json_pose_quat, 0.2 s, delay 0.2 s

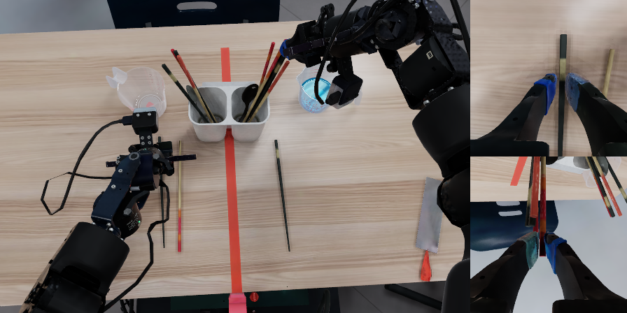R 468 -95 231, 31 58 -76, -47 78 41, 5. L 369 151 12, 42 2 -91, 5 -100 0, 10. Camera 140 7 754, 28 -2 -96, -5 -100 1
{"right": {"position": [0.468, -0.095, 0.231], "rotation": [0.225, -0.191, 0.917, 0.268], "gripper": 0.005}, "left": {"position": [0.369, 0.151, 0.012], "rotation": [0.007, -0.976, -0.024, -0.218], "gripper": 0.010}}

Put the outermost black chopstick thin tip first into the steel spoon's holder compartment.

{"right": {"position": [0.468, -0.096, 0.229], "rotation": [0.225, -0.193, 0.917, 0.268], "gripper": 0.022}, "left": {"position": [0.367, 0.151, 0.014], "rotation": [0.007, -0.976, -0.025, -0.217], "gripper": 0.000}}
